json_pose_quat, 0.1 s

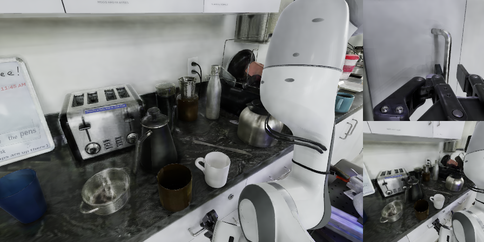R 276 417 -135, 72 0 -70, -70 0 -72, 26. Camera 45 633 434, 75 -44 -49, -52 -85 -3
{"arm": {"position": [0.276, 0.417, -0.135], "rotation": [0.274, -0.650, 0.653, -0.275], "gripper": 0.026}}

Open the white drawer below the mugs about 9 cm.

{"arm": {"position": [0.277, 0.415, -0.131], "rotation": [0.275, -0.649, 0.652, -0.279]}}
